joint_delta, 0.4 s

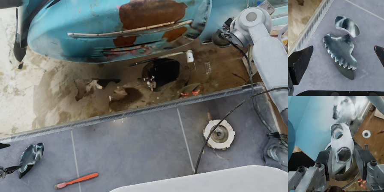R joints -34 63 6 63 102 -20 58, 626 -361 154, 41 -11 -90, -77 -57 -28, 33. L joints 55 -28 12 -53 -33 -17 61, 316 430 96, 19 -63 -75, -87 -47 18, 89. Camera 100 29 1191, 31 -5 -95, -15 -99 0

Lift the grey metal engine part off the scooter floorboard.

R406457514646520504517467 L500500500500500500500501
